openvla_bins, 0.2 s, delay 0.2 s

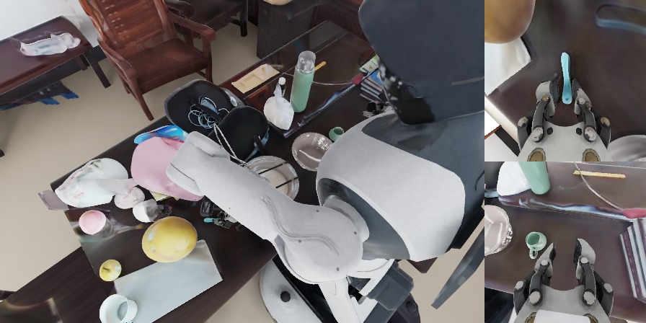R 536 -219 1107, -67 -23 71, 64 -67 38, 35. L -86 221 978, -56 47 68, 8 -79 61, 20. Camera 982, 0 -50 -87

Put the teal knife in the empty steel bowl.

128 128 128 128 128 128 73 142 116 116 128 139 145 0
